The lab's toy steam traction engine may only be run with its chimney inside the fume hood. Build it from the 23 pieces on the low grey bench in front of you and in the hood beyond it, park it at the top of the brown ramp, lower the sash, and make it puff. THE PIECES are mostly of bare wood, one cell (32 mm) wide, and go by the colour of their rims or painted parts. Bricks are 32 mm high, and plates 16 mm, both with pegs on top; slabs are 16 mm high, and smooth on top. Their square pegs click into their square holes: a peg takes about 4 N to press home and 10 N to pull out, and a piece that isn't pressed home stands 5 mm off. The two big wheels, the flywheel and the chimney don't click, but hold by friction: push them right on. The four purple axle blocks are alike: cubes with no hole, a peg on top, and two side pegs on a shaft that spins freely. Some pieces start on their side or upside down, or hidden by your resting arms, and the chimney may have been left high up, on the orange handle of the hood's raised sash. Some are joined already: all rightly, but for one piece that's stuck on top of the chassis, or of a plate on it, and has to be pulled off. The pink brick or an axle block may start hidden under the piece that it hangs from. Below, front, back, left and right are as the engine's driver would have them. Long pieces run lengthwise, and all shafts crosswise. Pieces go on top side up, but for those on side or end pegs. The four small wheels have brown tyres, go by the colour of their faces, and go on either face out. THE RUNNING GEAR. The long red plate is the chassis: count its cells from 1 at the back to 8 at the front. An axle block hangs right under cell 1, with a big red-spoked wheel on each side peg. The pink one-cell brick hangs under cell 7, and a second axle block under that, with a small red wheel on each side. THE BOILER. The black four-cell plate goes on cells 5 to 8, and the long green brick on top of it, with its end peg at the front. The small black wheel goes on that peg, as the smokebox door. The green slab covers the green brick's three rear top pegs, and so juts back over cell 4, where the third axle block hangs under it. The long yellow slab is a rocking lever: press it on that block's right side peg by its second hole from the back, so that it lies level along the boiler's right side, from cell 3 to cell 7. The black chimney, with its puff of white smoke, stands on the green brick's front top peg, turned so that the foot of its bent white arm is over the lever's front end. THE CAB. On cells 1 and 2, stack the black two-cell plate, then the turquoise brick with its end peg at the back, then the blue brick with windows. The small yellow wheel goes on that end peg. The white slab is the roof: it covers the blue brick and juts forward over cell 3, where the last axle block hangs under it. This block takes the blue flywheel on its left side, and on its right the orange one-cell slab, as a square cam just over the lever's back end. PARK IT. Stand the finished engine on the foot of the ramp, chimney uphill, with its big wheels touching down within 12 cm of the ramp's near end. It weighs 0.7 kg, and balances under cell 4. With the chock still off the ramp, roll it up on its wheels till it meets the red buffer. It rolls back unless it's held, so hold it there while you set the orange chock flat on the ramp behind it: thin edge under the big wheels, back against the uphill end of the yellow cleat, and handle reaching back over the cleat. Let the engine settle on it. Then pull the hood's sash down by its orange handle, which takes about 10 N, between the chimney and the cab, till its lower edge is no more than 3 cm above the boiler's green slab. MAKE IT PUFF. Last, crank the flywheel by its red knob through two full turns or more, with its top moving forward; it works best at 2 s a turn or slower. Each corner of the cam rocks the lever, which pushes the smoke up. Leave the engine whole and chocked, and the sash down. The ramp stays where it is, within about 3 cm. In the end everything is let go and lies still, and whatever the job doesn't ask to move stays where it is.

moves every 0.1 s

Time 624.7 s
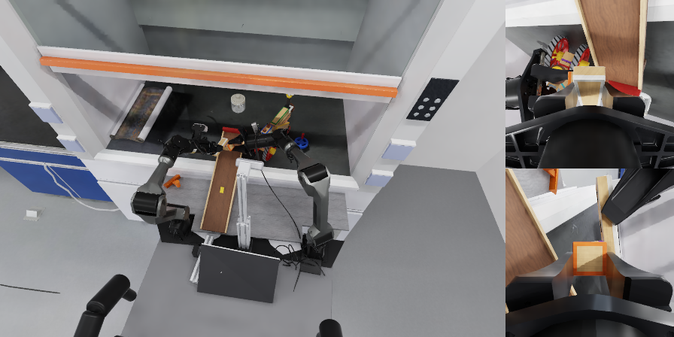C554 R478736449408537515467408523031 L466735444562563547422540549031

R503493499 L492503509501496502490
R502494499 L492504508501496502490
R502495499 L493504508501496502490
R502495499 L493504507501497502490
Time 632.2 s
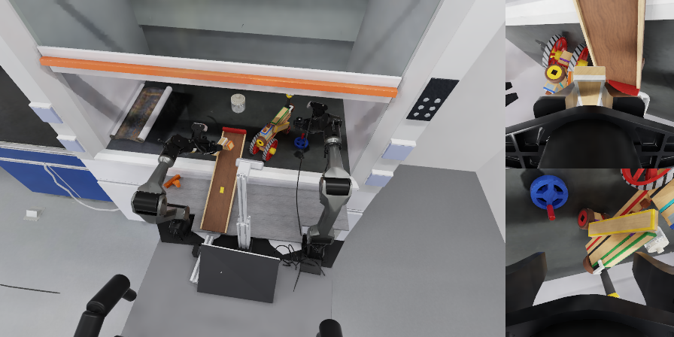C554 R560726466476576561404471498085 L465735445562563547422540548031

R553508521504506477500
R548506519504505479500
R551506519503505478500
R555505519503505476500
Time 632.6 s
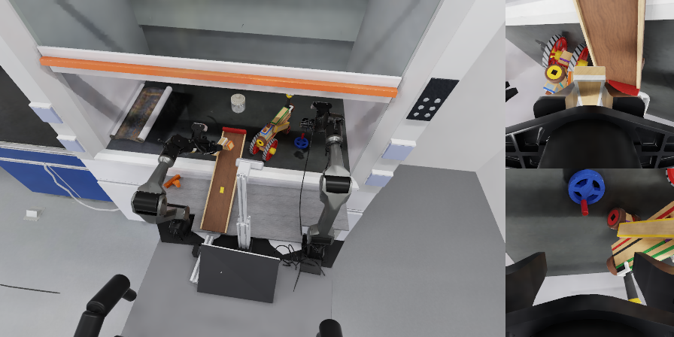C554 R571728468490579560401488499085 L465735445562563547422540548031

R548504518503505479500
R540515522500504481500
R532526528497503483500
R526524526498502485500
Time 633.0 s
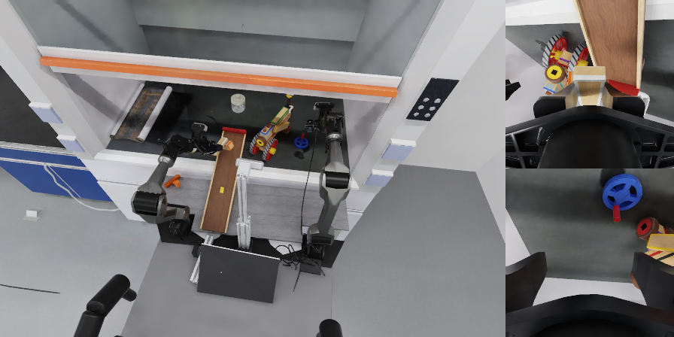C554 R580734471503583556400503501085 L465735445562563547422540548031

R512526524497501491500
R498526523498501496500
R490529524498501498500
R495523521499501498500
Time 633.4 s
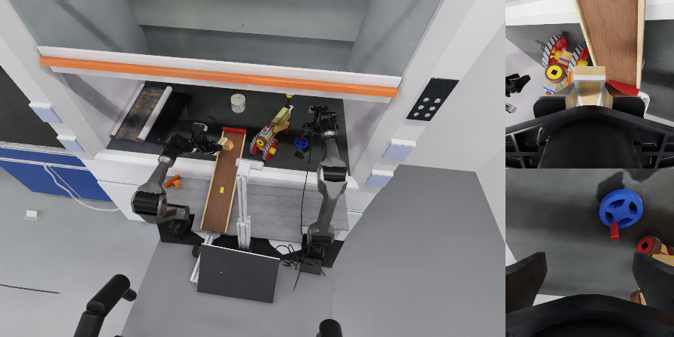C554 R576744475502587549400503499085 L465735445562563547422540548031

R493524519499501498500
R491526518499501499500
R487530519498501500500
R492521517
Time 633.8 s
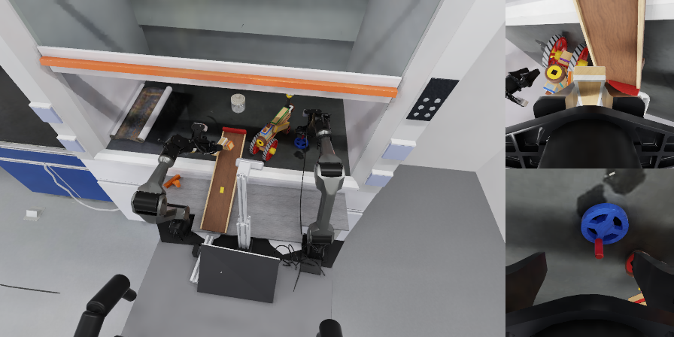C554 R570753477498591542400499498085 L465735445562563547422540548031

R495519516500501498500
R496517516501502498500
R498518515501502498500
R499517514501502498500
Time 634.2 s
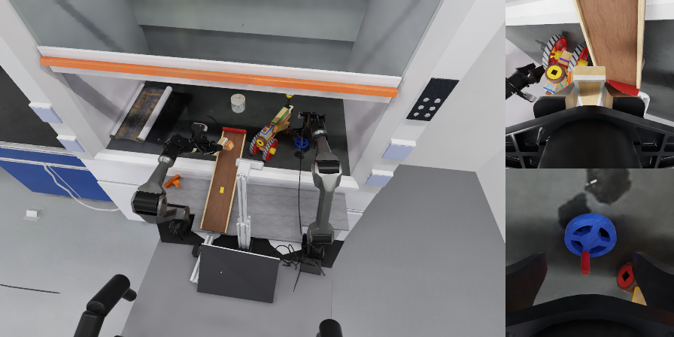C554 R565759478496592538400496499085 L465735445562563547422540548031

R503510513503501497500
R506508514504501496500
R507507515505501496500
R508508516505501495500
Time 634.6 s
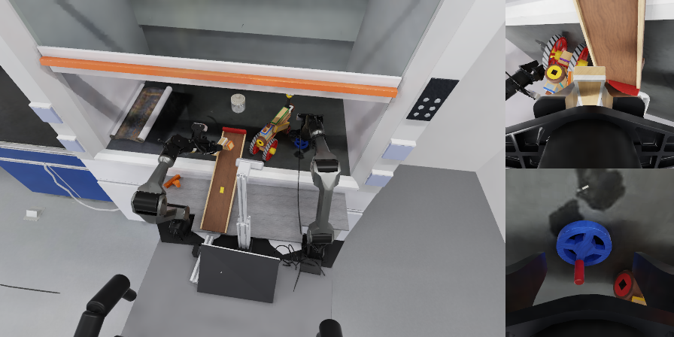C554 R564762479494593536400495499085 L465735445562563547422540548031

R508508516505501495500
R508508516505501495500
R509507516506501495500
R509506516506501495500
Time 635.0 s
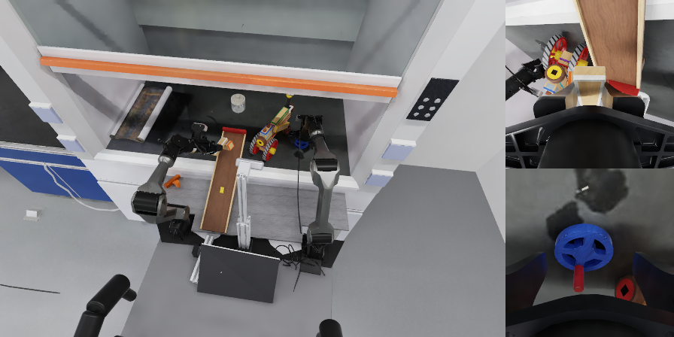C554 R564765480494593536400494499085 L465735445562563547422540548031

R509503515506501495500
R509502513505501495500
R509501512505501495500
R509499512506501495500
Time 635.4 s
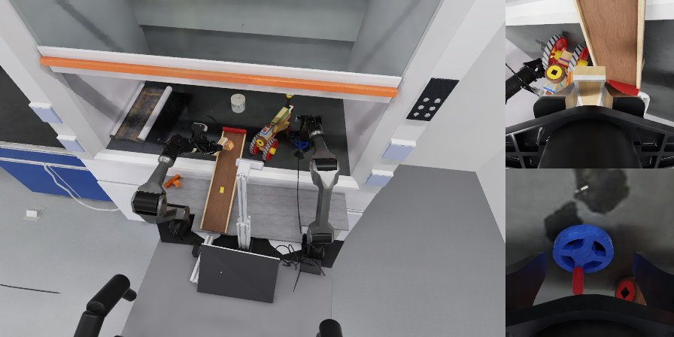C554 R564766480494593536400494499085 L465735445562563547422540548031

R510498512506501495500
R510498512506501495500
R509499509504501496500
R507500506503500497500
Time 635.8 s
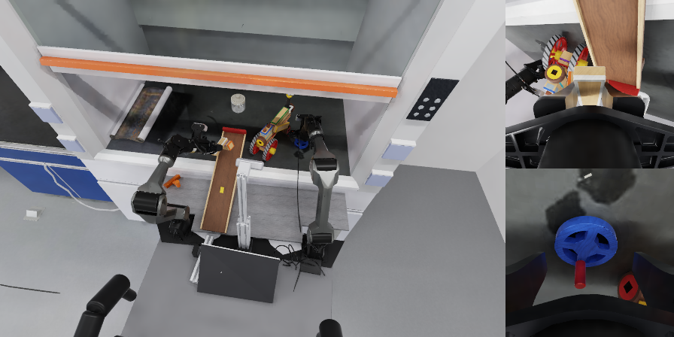C554 R564766483497592539400497499085 L465735445562563547422540548031

R504501503
R502500502
hold
hold
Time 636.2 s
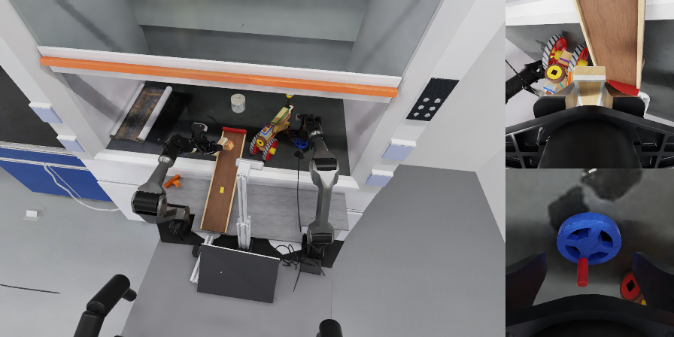C554 R565766484498591540400498499085 L465735445562563547422540548031

hold
R501506502
R500511504
R501514506
R501514506500501500500
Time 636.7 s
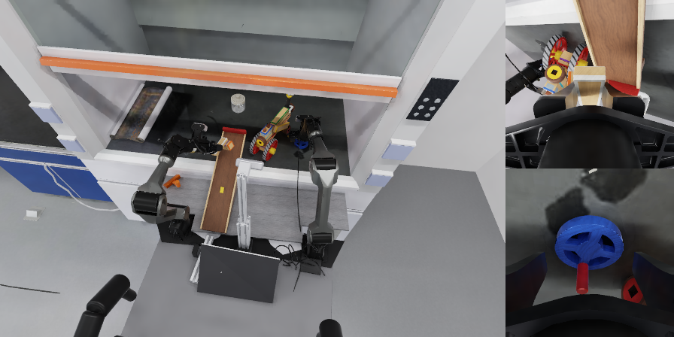C554 R565769485498591540400498499085 L465735445562563547422540548031

R501512506
R501506504
R500505503
R500505503
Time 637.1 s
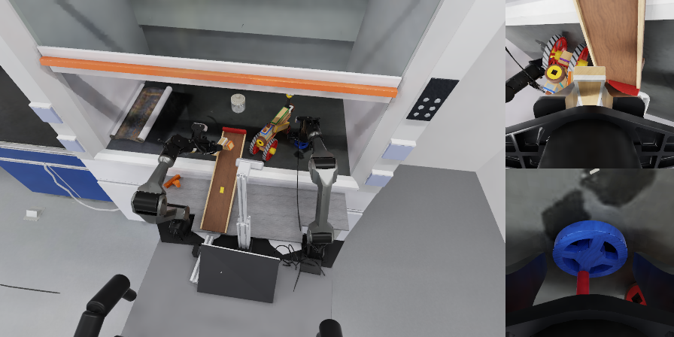C554 R565772486498592540400498500085 L465735445562563547422540548031

R500506504
R500506504
R500505504
R500502503
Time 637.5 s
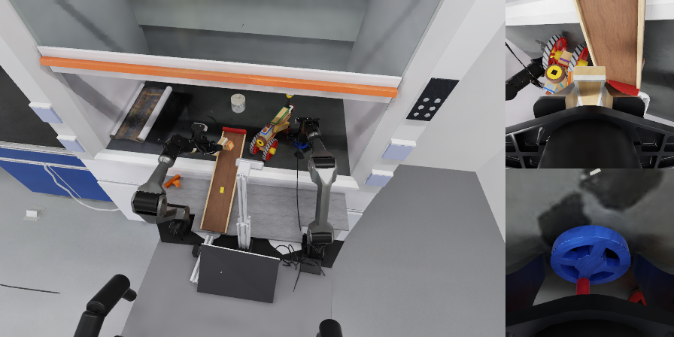C554 R565775487498592540400498500085 L465735445562563547422540548031

R500499502
R500498502
R500498502
R500498501
R500498501
R500498502
R500498501
R500499501
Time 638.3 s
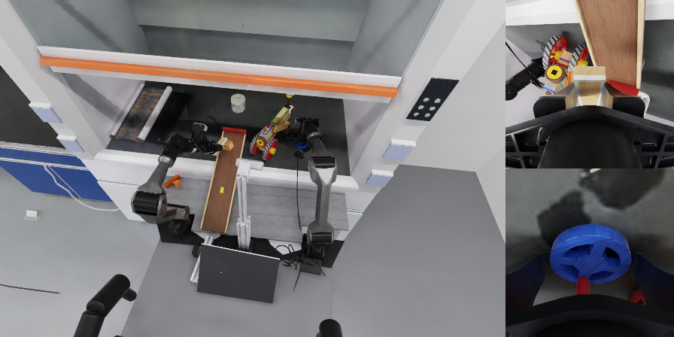C554 R565775487498592540400498500085 L465735445562563547422540548031

R500499501500500500471
R500499501500500500471
R500499500500500500484
R500499499500500500486
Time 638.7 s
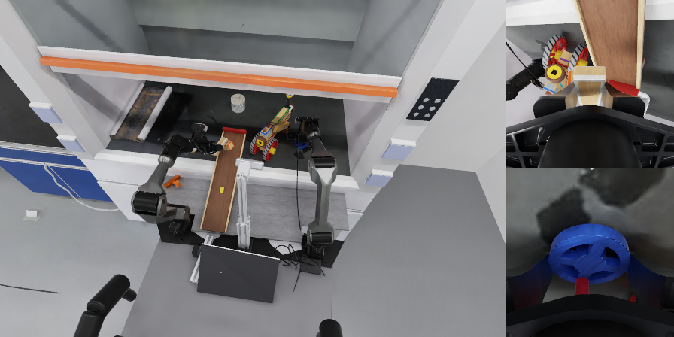C554 R565775487498591540400498500071 L465735445562563547422540548031

R500499499500500500486
R500499499500500500486
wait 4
R501488498 L501500500496496496490
R501477497 L501500499492492492490
R499463497504499499490 L502500499490490490490
R496453499509498498490 L502501498489489489490
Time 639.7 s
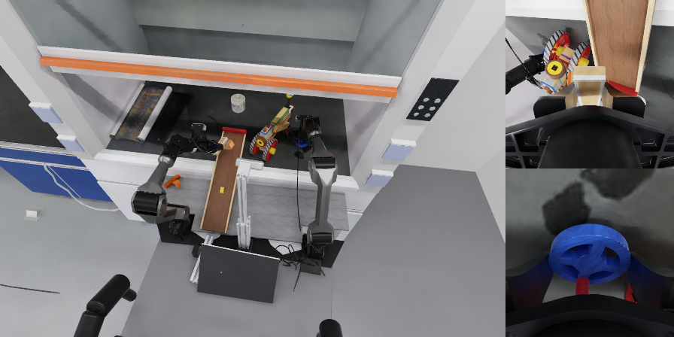C554 R565769487498591542400498500071 L466735445563562547422549540031

R495455500510497498490 L502502498490491490490
R490457500513495496490 L501501498490490489490
R485459499516493495490 L502500498489489488490
R486468501515494496490 L501501498491491490490
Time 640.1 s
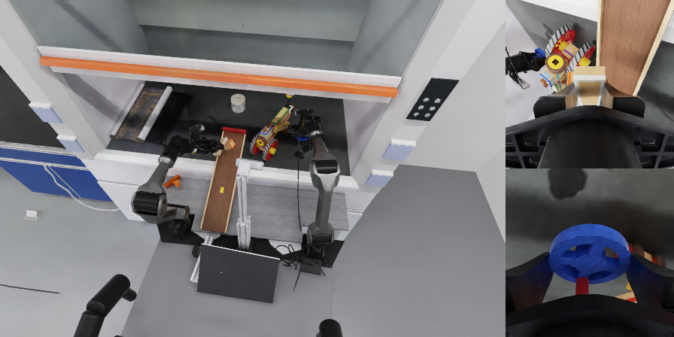C554 R563755486499585553400502495071 L467735444565560546425561526031

R484466501517493496490 L501500498490490490490
R482463500519492495490 L501500498489489489490
R486469501516493496490 L501499497491491490490
R484466500517492496490 L501499497490491489490
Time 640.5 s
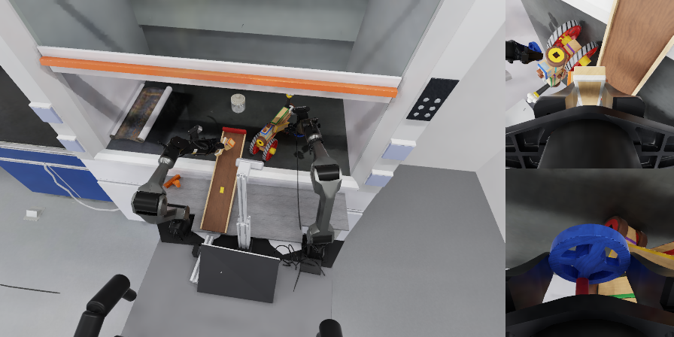C554 R558746484498575566401507489071 L468735444567558547430571510031

R480464498519491496490 L502499497489490489490
R484469499516492496490 L501499497490491490490
R482466497518492496490 L501500496490491490490
R479464494520491496490 L501500496489491489490
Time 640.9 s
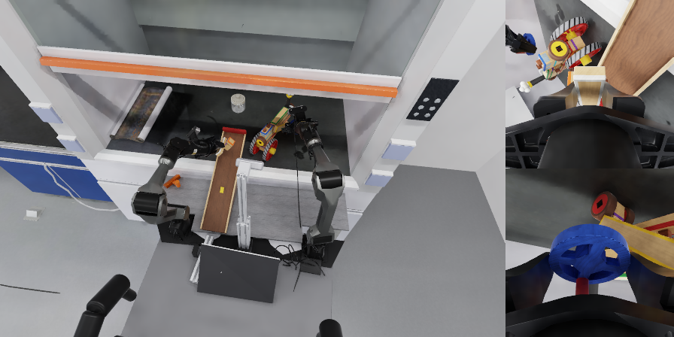C554 R553737481495565576402512483071 L468735444568556547438578495031

R482469496518492497490 L502499496491492490490
R480466494518491498490 L501499496490491489490
R477464491519490499490 L502499496489491488490
R480469492517491499490 L501499496490492490490
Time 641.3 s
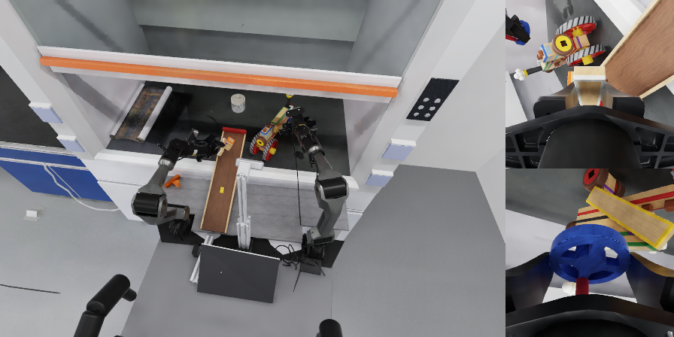C554 R548728476489552585404517477071 L469735444570554548449584480031

R478468489519490498490 L501499496489492490490
R476467486520489498490 L501499496488491489490
R478470488518490499490 L501500496490492490490
R477469486518490499490 L502500496489492489490
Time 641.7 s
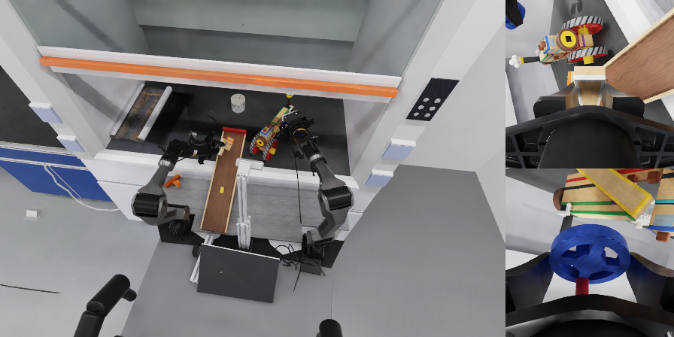C554 R543720470481538591407523471071 L469734444571552548460585466031

R475469482519489499490 L502500496488492488490
R477474485517490500490 L501500496489493489490
R473477485518488498490 L502500495488492488490
R468480484520486496490 L502499495486491486490
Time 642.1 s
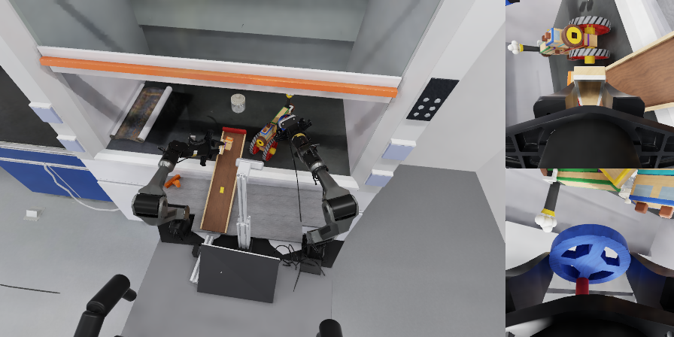C554 R537713463472524593411529466071 L470734444572549549474584453031

R461488485520483494490 L502499495484490485490
R456495489519481492490 L502499495483489484490
R453503491517480492490 L502499495483490484490
R452509491515479492490 L502499494483490484490
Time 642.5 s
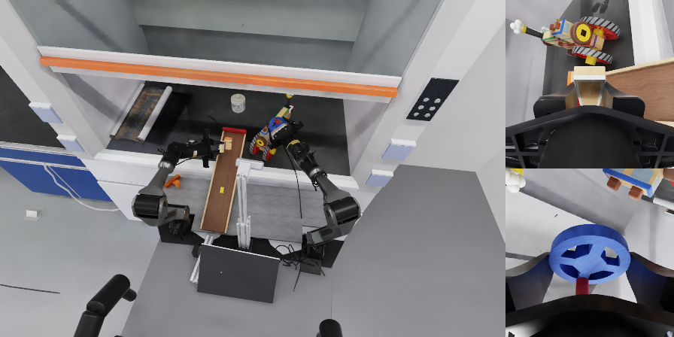C554 R526712457457511589422546457071 L470734444573546550495577437031

R463509496510484496490 L503499494488493488490
R464514495507484497490 L503500494489494488490
R462517492507483497490 L502500495488493488490
R466517493505485498490 L502500494489495489490
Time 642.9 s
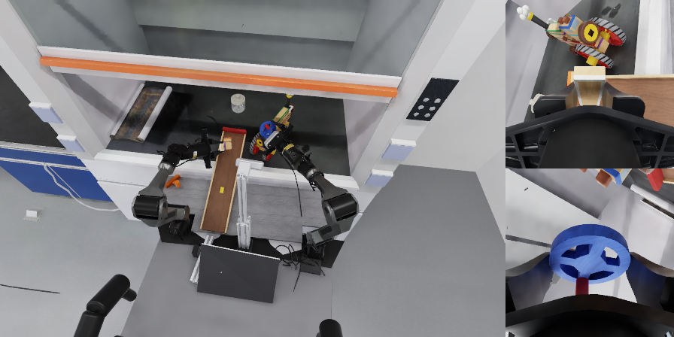C554 R516716453443507582435556449071 L470733444573543552510569428031

R465518489505484499490 L503499494488495488490
R464519485505483499490 L503499493487494487490
R468518486504484499490 L503499493488495489490
R468519483504483499490 L503500493488495488490
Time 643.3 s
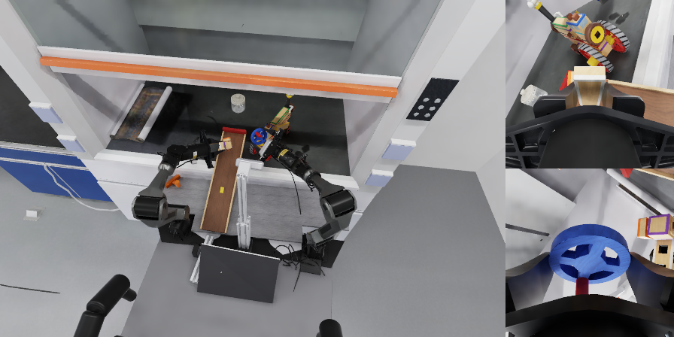C554 R506720447430505571447562443071 L470733444574541553523559422031

R467520479503482500490 L503500494488495488490
R470519481502484501490 L503500493489496489490
R471520480501484501490 L503499493488496488490
R473518482501485502490 L503499493488496488490
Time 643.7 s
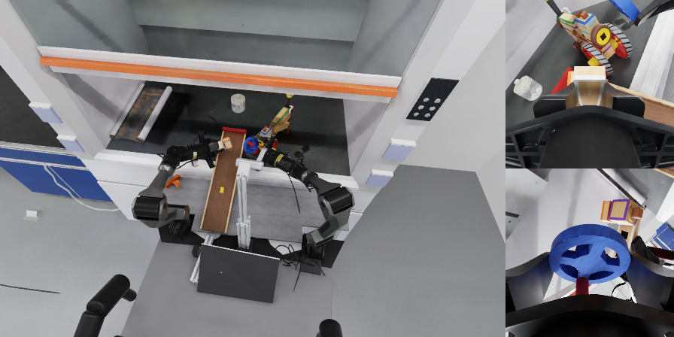C554 R498725439418505557460566437071 L469733445574539555535547419031

R476517483500487502490 L504499493489496488490
R478516491499490503490 L504500493488496488490
R480514499499492504490 L503499493488496488490
R482513503498494504490 L503499493489497489490
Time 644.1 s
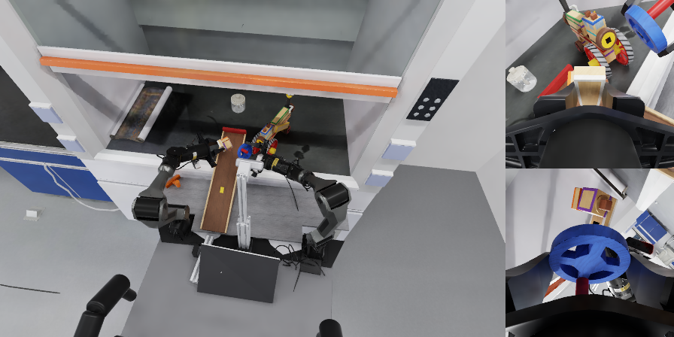C554 R492730435412506548469568434071 L469733445574537556545534418031

R485508508498497504490 L504499492490498489490
R487503510499499505490 L504500492491498490490
R489501512499499505490 L504500492491499490490
R490501512498500505490 L504499492492499491490
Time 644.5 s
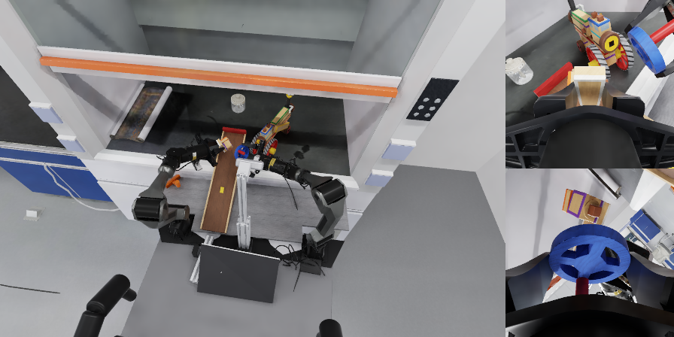C554 R489733436411507545472569433071 L469733446574536557552524418031

R492500511498501506490 L505499492494500493490
R495499509498501506490 L505499491491499491490
R496499509498501506490 L505499492488498488490
R497498508498501506490 L505499492486497485490
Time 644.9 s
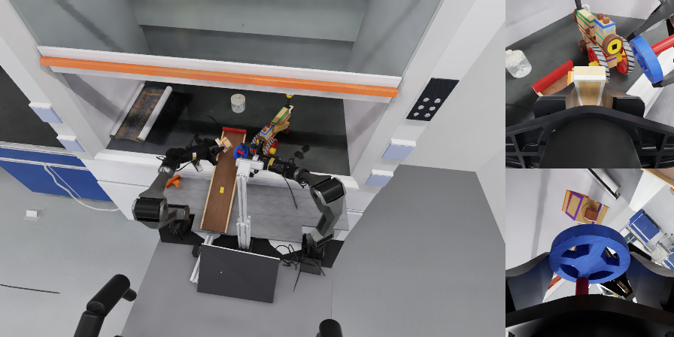C554 R488733436411508545472569433071 L469732446573534559558513420031

R497497508498501506490 L505499492486496485490
R497497508498501506490 L505499492486496485490
R498497506498501505490 L504499492486496485490
R499497503499500504490 L504499492487497485490
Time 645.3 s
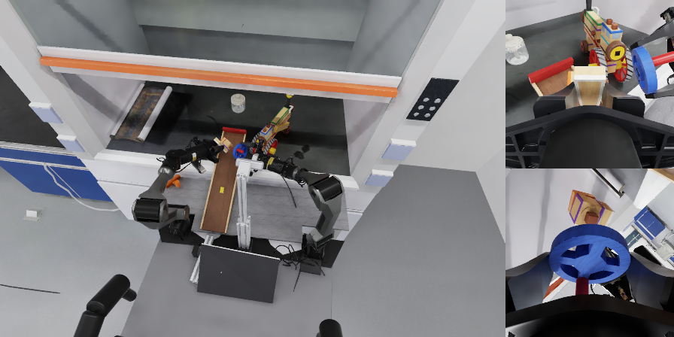C554 R487733438411505546469567432071 L468733446573532560565495424031

R499498501 L505498492487497485490
L505498491488498485490
L505498491488498485490
L505498491488498486490
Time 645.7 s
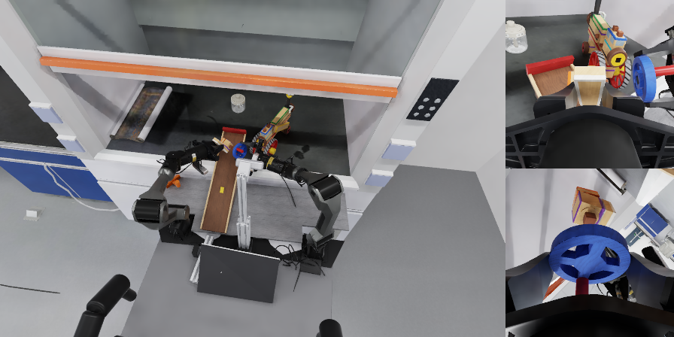C554 R487733438411503545468566432071 L468733447572530562569479430031

L505498491488499486490
L506498491491500489490
L507498491494502492490
L507498490497504495490
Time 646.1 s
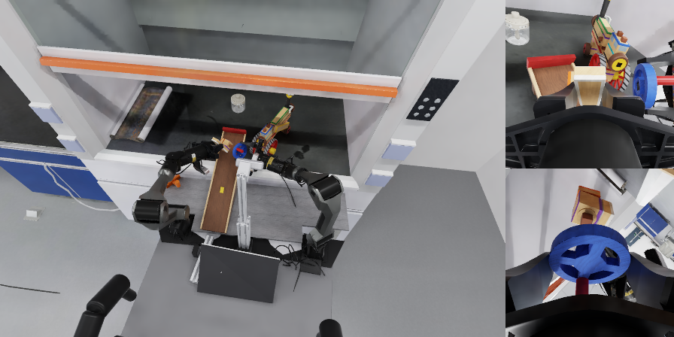C554 R487733438411503545468566432071 L467732447572529564570469435031

L507498490498504496490
L508498490498504496490
L508498490498505496490
L507498491498504496490
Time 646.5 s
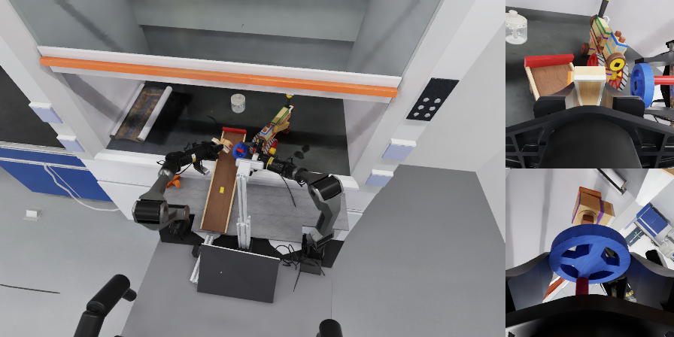C554 R487733438411503545468566432071 L468732446573529562568468435031

L506498493499503497490
L503499496
hold
hold
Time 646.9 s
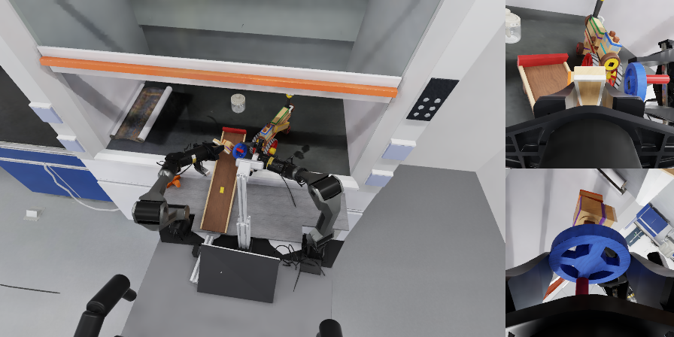C554 R487733438411503545468566432071 L469732445575527561567466434031

hold
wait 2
R497501504499500502490
R493503507497500504490
R494502506498501504490
